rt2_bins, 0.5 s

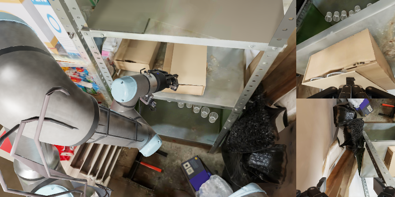R 369 -368 435, 48 -2 -88, 3 100 0, 87. L 552 62 99, 66 -43 -62, 54 84 0, 0. Camera 70 -7 782, 46 20 -86, 21 -97 -11

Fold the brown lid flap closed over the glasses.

0 128 128 128 128 128 128 1 97 140 166 128 128 128 136
